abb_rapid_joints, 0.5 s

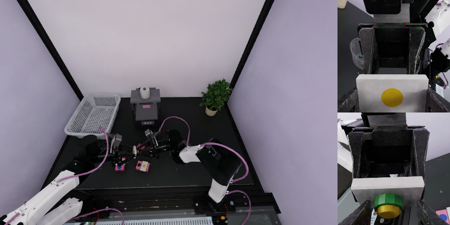R joints 41 100 39 66 -63 33, 198 62 201, -23 97 3, 85 22 -48, 39. L joints -19 51 25 6 59 -10, 192 88 212, 18 -97 -18, -85 -25 47, 53. Camera -113 -54 847, 65 -4 -76, -4 -100 2
T_ROB_R: MoveAbsJ [40.5,100.5,39.3,66.3,-63.1,33.4], vmax, fine, tool0;
T_ROB_R: g_MoveTo 38.5;
T_ROB_L: MoveAbsJ [-19.0,51.1,25.0,5.6,58.8,-10.5], vmax, fine, tool0;
T_ROB_L: g_MoveTo 53.2;

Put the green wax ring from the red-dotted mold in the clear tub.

T_ROB_R: MoveAbsJ [40.6,99.5,39.3,66.0,-63.1,32.9], vmax, fine, tool0;
T_ROB_R: g_MoveTo 21.9;
T_ROB_L: MoveAbsJ [-19.2,51.4,25.5,5.7,58.7,-10.2], vmax, fine, tool0;
T_ROB_L: g_MoveTo 46.8;
